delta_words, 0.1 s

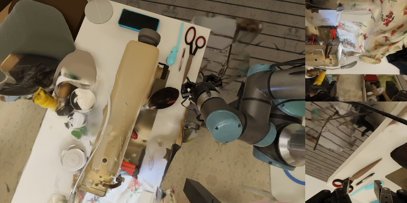R 156 752 223, -7 76 64, -94 17 -30, 50. L -97 402 -275, -46 87 16, -30 2 -95, 88. Camera 841, 0 98 18, 100 0 0

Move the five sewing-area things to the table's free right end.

R left 58 down 2 near 38 tipnear 4 ccw 8 close 1
